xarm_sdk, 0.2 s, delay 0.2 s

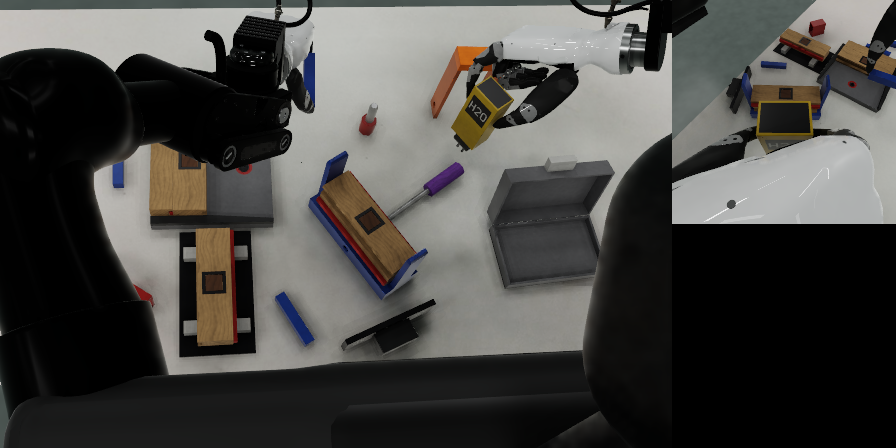R 434 -120 221, -44 62 -65, 81 58 0, 39, tips -36 115 223, -30 170 204, -40 120 159, -60 125 150, -80 130 142. L 515 81 155, 7 -50 -86, 99 -3 10, 73, tips 35 98 227, 27 187 204, 41 123 159, 61 128 151, 82 134 144. Camera 5 181 879, 39 -16 -91, -6 -99 14
right.set_servo_cartesian([434.5, -120.4, 221.5, -179.8, -49.6, 125.2])
right.set_gripper_position(344)
right.move_thumb(-36.0, 115.5, 222.9)
right.move_index(-29.6, 170.5, 204.4)
right.move_middle(-39.6, 120.0, 158.6)
right.move_ring(-60.1, 125.1, 150.1)
right.move_little(-80.3, 130.0, 142.2)
left.set_servo_cartesian([514.6, 81.0, 154.9, 173.2, 29.9, 85.0])
left.set_gripper_position(667)
left.move_thumb(35.0, 97.8, 226.7)
left.move_index(26.5, 187.0, 204.2)
left.move_middle(40.9, 122.6, 159.0)
left.move_ring(61.3, 127.7, 150.8)
left.move_little(81.6, 134.4, 144.4)

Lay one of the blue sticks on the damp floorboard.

right.set_servo_cartesian([434.4, -120.5, 221.3, -179.8, -49.6, 125.2])
right.set_gripper_position(0)
right.move_thumb(-35.9, 114.8, 223.1)
right.move_index(-29.7, 169.9, 204.5)
right.move_little(-80.2, 129.9, 142.1)
left.set_servo_cartesian([484.4, 77.7, 162.3, 165.5, 23.9, 55.9])
left.set_gripper_position(252)
left.move_index(26.6, 186.7, 204.3)
